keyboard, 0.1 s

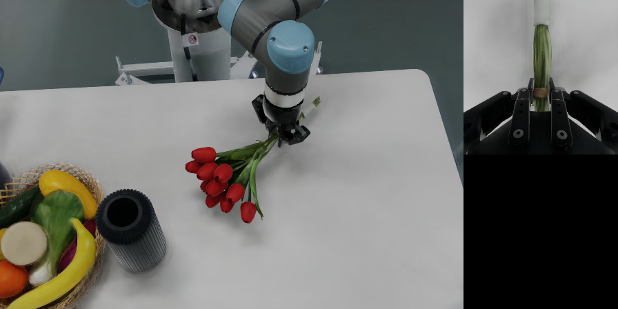R 99 926 524, 1 100 0, 72 -1 -69, 24. Camera 971, 0 89 46, 100 0 0

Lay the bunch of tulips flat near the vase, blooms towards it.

> a2 s1 q1 x23
